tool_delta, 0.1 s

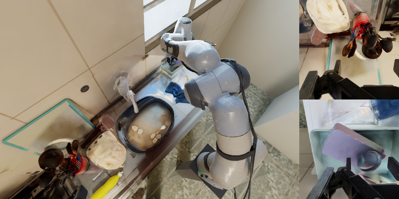R 177 847 736, -4 100 4, -73 0 -69, 66. L -272 564 -81, -33 87 36, -73 0 -68, 88. Camera 1007, 0 90 44, 100 0 0

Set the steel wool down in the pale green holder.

R500500502501500500496
